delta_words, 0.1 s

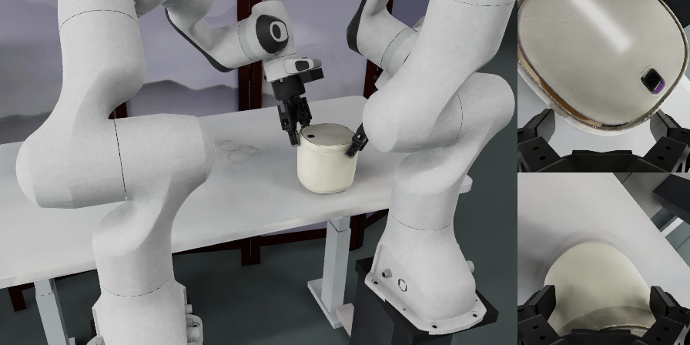R 226 604 1133, -46 89 -4, -40 -25 -88, 85. L 107 602 1181, 27 89 -37, -40 -24 -88, 85. Camera 705, 0 51 86, 100 0 0

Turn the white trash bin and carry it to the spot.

R right 7 up 3 near 2 tipaway 0 close 1 L left 3 up 2 away 2 tipright 1 close 1
